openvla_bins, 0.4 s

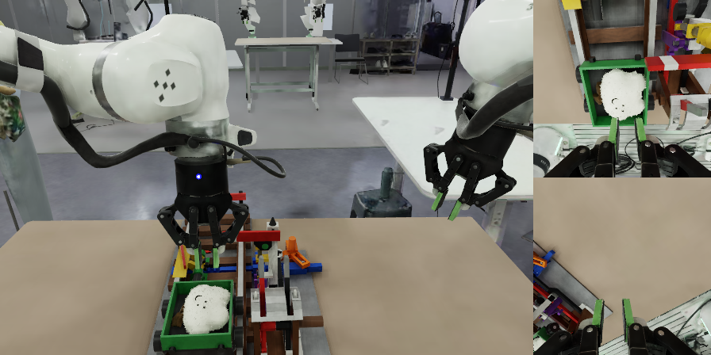R 289 49 630, -17 84 52, 73 46 -51, 19. L -92 127 607, 2 96 29, 100 -3 5, 17. Camera 557, -1 -90 -43

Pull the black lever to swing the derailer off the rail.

128 128 128 128 128 128 58 168 107 130 103 129 126 53
